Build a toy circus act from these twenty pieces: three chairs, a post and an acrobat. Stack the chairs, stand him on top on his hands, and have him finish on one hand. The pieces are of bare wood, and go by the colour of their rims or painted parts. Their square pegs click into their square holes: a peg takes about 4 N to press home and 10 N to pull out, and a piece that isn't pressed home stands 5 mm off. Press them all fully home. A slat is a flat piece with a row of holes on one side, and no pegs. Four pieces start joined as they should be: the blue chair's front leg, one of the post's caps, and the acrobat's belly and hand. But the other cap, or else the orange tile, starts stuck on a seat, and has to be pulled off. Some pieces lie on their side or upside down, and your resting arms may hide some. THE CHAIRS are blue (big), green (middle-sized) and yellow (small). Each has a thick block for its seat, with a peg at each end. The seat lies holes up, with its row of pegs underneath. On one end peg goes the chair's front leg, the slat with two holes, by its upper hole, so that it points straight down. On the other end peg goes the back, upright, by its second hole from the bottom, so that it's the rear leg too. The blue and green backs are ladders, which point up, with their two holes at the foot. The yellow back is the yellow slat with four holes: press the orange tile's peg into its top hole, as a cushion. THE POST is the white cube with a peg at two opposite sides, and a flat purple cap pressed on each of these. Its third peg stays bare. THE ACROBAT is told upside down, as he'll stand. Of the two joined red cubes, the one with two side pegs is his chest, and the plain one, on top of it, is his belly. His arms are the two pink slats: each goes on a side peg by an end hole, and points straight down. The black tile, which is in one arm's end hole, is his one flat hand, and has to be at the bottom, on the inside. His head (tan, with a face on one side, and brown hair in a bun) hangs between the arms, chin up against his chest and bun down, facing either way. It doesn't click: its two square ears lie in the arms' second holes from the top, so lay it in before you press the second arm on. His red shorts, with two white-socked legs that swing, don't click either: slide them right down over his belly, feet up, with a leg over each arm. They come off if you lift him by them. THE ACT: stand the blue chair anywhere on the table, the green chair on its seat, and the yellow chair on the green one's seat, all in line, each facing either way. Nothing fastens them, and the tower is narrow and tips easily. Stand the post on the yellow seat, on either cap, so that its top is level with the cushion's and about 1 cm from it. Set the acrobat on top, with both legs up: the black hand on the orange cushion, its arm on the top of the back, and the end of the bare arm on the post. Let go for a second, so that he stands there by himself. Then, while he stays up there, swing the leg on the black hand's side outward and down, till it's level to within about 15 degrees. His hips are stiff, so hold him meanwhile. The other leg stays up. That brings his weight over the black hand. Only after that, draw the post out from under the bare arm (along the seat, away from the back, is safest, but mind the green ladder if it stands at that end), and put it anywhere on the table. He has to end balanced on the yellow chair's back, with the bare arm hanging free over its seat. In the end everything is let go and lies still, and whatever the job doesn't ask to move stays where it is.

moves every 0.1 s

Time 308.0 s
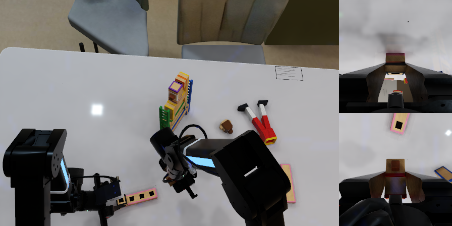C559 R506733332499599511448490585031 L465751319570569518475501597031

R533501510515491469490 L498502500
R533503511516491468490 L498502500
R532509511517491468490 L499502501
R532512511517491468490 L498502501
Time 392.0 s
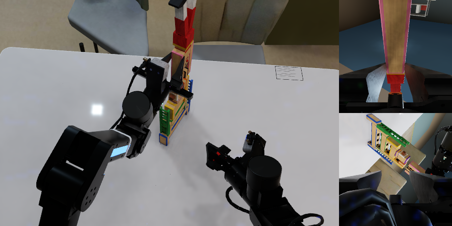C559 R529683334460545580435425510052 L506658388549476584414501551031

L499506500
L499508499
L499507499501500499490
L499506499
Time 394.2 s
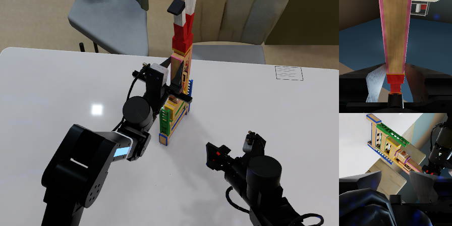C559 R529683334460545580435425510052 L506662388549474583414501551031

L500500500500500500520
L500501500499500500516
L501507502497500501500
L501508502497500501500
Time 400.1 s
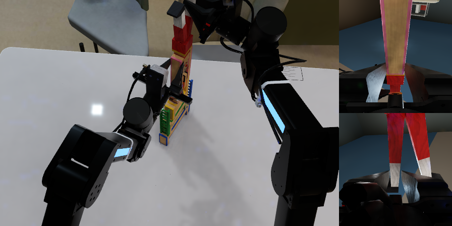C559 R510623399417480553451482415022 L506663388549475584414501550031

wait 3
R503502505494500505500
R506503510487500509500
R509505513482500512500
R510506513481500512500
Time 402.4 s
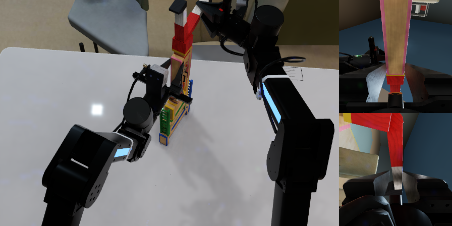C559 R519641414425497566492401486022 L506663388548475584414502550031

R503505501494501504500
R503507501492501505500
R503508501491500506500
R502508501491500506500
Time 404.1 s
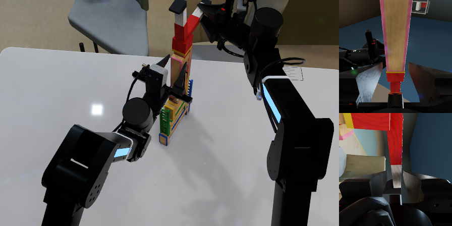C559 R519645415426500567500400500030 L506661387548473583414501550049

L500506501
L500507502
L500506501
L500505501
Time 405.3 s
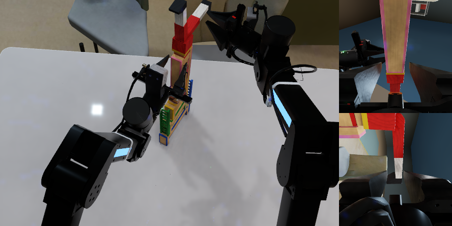C559 R526646409426501567500400502030 L506662388548474584414501550051

R506495493
R505495493
R503496495
R501496497
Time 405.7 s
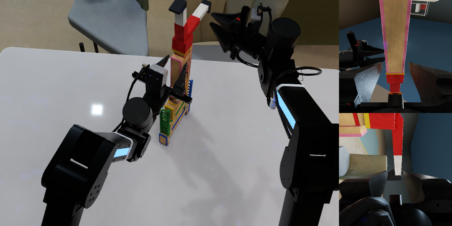C559 R528646408426501567500400501030 L506662388548474584414501550051

R500496498
R499496498
R499496498
R499497499
hold
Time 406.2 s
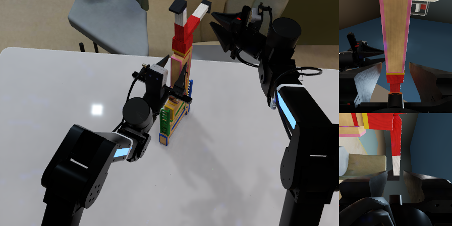C559 R528645408426500567500400500030 L506662388548474584414501550051

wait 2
R502499498 L497502495
R504499496 L493504489
R509500493 L486511478498500501500
R514500490 L481514469496500503500
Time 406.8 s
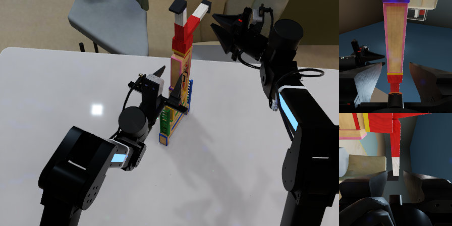C559 R529645405425500566500400500030 L502669381549480585413502550051

R520500492 L485527476490499507500
R522499496 L492536486484499511500
R522500498 L496545493480500515500
R522501499 L497548495478500516500
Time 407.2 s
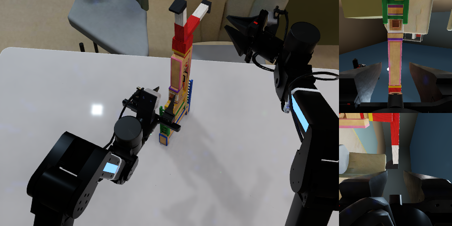C559 R538644404426500567500400500030 L499684375549507587413501549051

R518501499 L501542500482501513500
R515503500 L503534504486500510500
R509504501 L506518508493500505500
R506504501 L506509509497500503500
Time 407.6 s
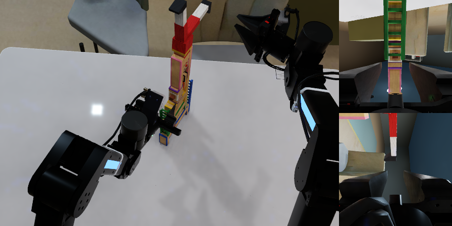C559 R543643404426499567500400499030 L500696377548527583413501550051

R503505501 L505500506
R501505501 L503497503
R501505501 L502497501
R501505501 L501496501
R501505501 L502496501
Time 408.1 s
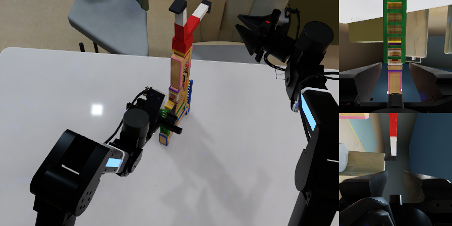C559 R544644404426499567500400499030 L500697378548528583413501550051

R501504501 L502496501
R501503501 L501497501
L500498501
L500498501
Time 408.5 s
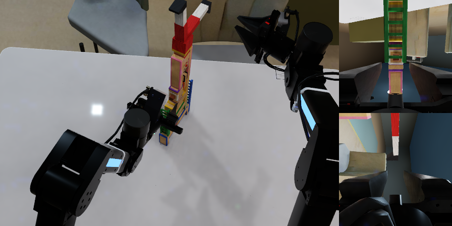C559 R544645404426500567500400500030 L501696378548528583413500550051

L500498500
hold
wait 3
L505502507
L509504514
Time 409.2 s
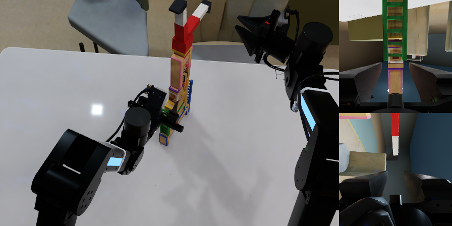C559 R544645404426500567500400500030 L502695380548526584413500550051

L508507513
L506509510
L505507509
L505506507
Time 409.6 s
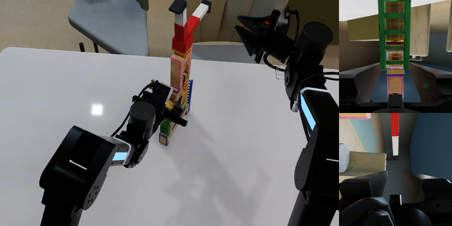C559 R544645404426500567500400500030 L504697384548526584413500550051

L504506506
L503506504
L502506504
L503506505
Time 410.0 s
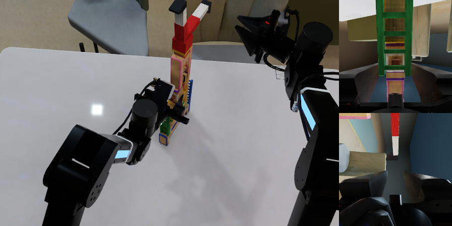C559 R544645404426500567500400500030 L505697387548526584413500550051

L504506506
L502505503499500500460
L501505501499500500460
L500504500499500500463
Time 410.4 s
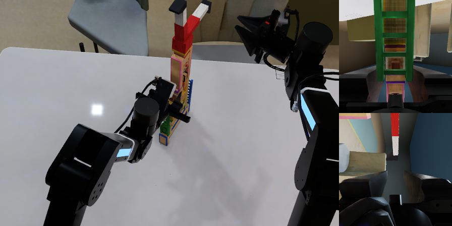C559 R544645404426500567500400500030 L506698388548526584413500550031

L500504500499500500469
L500504500499500500469
L500504500499500500469
L500504500
L500504499
L499503499
L499503499
L499503499
L499503499
L499503500
L499503500
L499502499
L499502500
L499502500
L499502500
L500502500
L500502500
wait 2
L500501500498500501490
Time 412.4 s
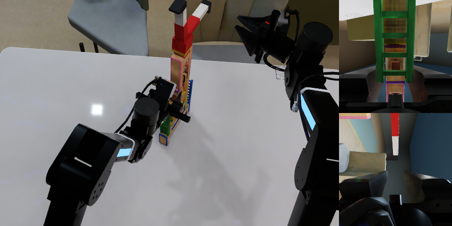C559 R544645404426500567500400500030 L506698388548526584413500550031

L500502500497500502490
L498502497497500502490
L496502494497500502490
L494502490
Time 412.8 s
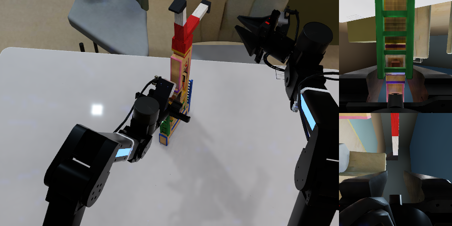C559 R544645404426500567500400500030 L506698387548528583413500550031

L493503488
L495502492
L495501493
L495501492
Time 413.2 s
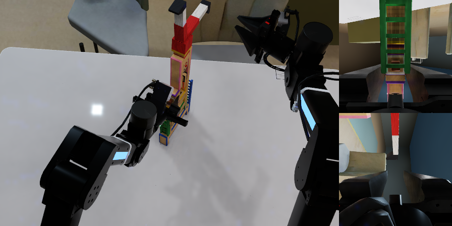C559 R544645404426500567500400500031 L504698384548529583413501550031

L495501492
L496501495
L496500495
L496500493
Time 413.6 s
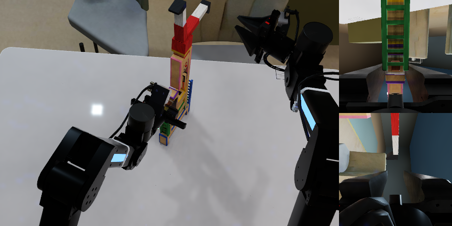C559 R544645404426500567500400500030 L503698382547529583413501549031

L496500493
L497500495
L498500497
L499500498
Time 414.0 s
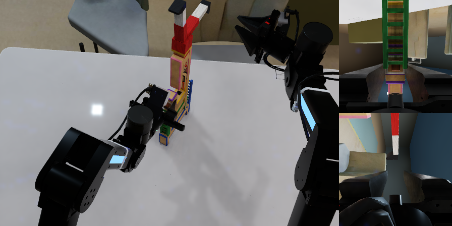C559 R544645404426500567500400500031 L502698381547529583413501549031

hold
hold
hold
hold
hold
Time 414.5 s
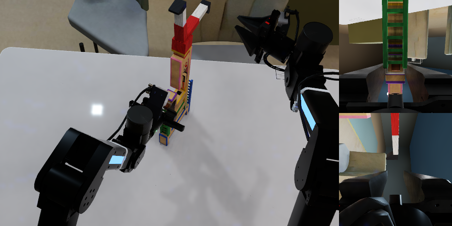C559 R544645404426500567500400500030 L502698380547529583413501549031

hold
L498494497
L495487494
L489467499498499502490
L484448506496499503490
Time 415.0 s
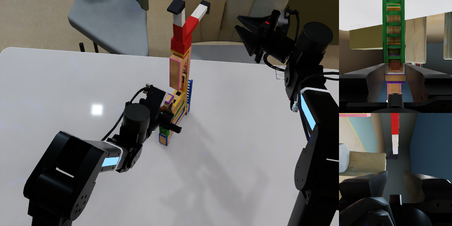C559 R544645404426500567500400500031 L498695378546538580413500549031

L476448511489496507490
L470459512483494510490
L469486505477494513490
L469500500475494514490
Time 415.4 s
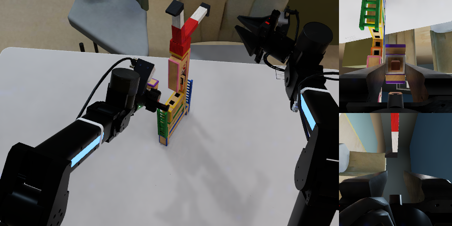C559 R544645404426500567500400500031 L486685380533565569410501543031

L470509497475494514490
L470515496475494513490
L470524493474495513490
L470527490475495512490
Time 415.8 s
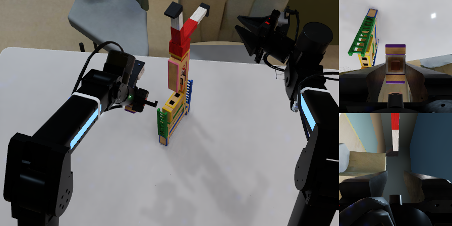C559 R544645404426500567500400500031 L476692376518588544407500537031

L470533486475495512490
L470538484475495511490
L471543482477495510490
L473546481478496509490
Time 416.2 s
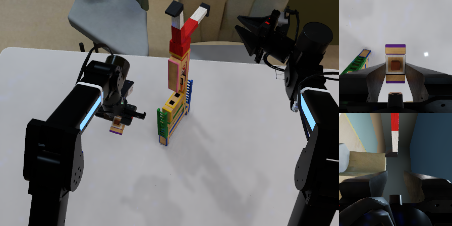C559 R544645404426500567500400500031 L462712365501600503405500530031

L477548482481497508490
L479549483484497506490
L483551483488498505490
L486553485491498504490
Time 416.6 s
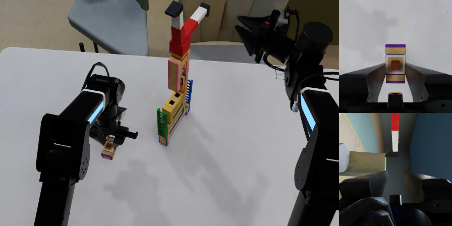C559 R544645404426500567500400500031 L454732354494597476404501526031

L494547491497499502490
L499541496
L502526505505500499490
L504518511506500499490
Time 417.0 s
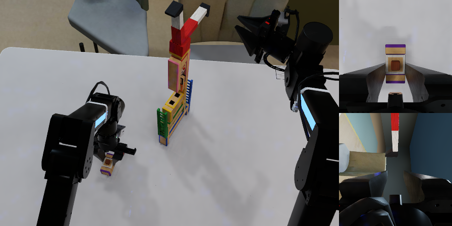C559 R544645404426500567500400500031 L452746348493595471403501526031

L505508512506500499490
L505503511505500499490
L504501511505500500490
L504500511505500500490
L504500511505500500490
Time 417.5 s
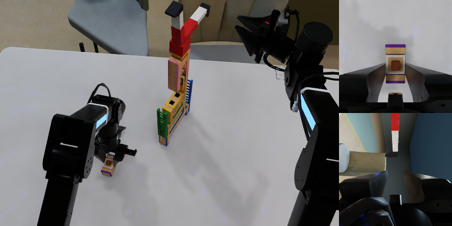C559 R544645404426500567500400500031 L453747348493596472403501526031

L504500511505499499490
L503500509503499499490
L501499506
L500500502
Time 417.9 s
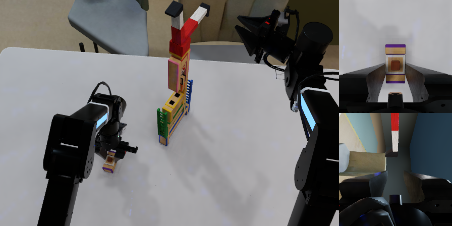C559 R544645404426500567500400500031 L453747351494597475403500526031

hold
hold
L500504501
L500507501498500500490
L500508502
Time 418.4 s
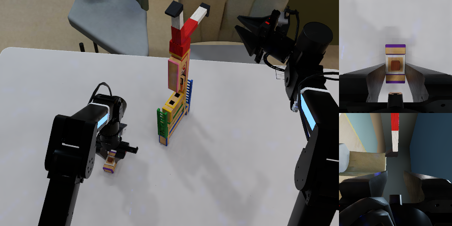C559 R544645404426500567500400500031 L453749351493596474403500526031

L500506500497500501490
L501505500497500501490
L501506500497499500490
L500504499
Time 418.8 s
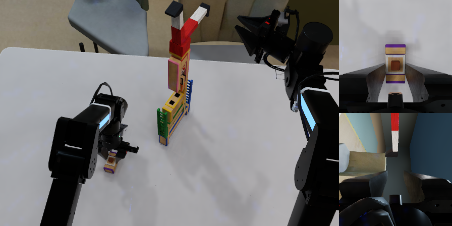C559 R544645404426500567500400500031 L453752352493596472403500525031

hold
hold
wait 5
L501501499499500500518
L501501499499500500518
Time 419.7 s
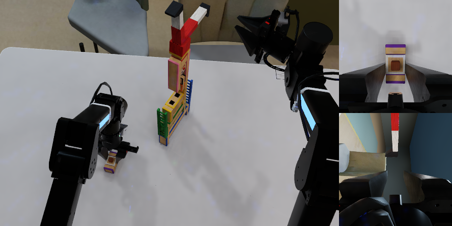C559 R544645404426500567500400500031 L453752352494595470403501525039

L500500499499500500514
L500497502
L500497503
L500498502
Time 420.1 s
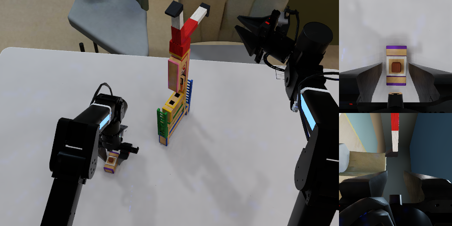C559 R544645404426500567500400500031 L454752351494595470403501524047

hold
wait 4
L500495501
L500489502
L501475504
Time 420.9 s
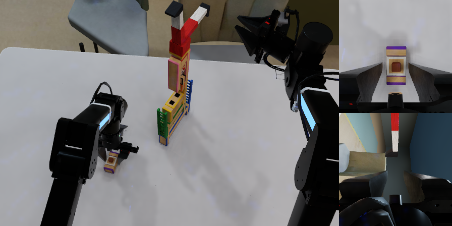C559 R544645404426500567500400500031 L454750351493595469403501524047

L502462507
L502461507
L500467504
L499479500
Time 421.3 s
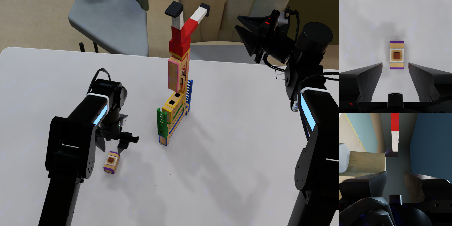C559 R544645404426500567500400500031 L455737354494595470403501525047

L499486500
L499492501
L499495502
L499497502
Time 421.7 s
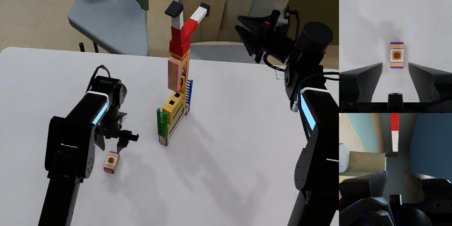C559 R544645404426500567500400500031 L455735354493595469403501524047

L499498501
L499498501
L498498501
L499498501
hold
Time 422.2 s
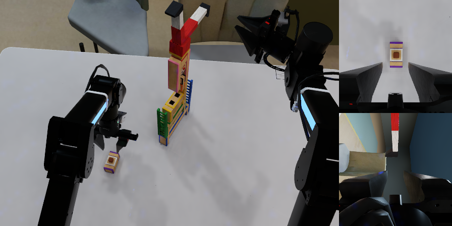C559 R544645404426500567500400500031 L454735354493595470403501524047

hold
hold
hold
hold
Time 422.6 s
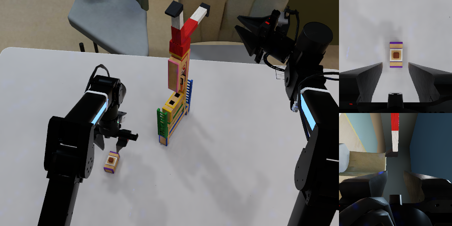C559 R544645404426500567500400500031 L454735354493595470403501525047

hold
hold
hold
hold
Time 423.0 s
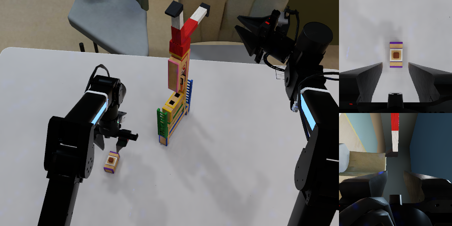C559 R544645404426500567500400500031 L454735354493595470403501525047

hold
hold
hold
hold
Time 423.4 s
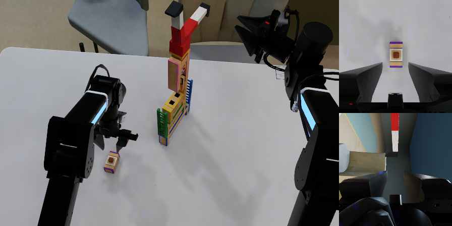C559 R544645404426500567500400500031 L454735354493595470403501525047

done
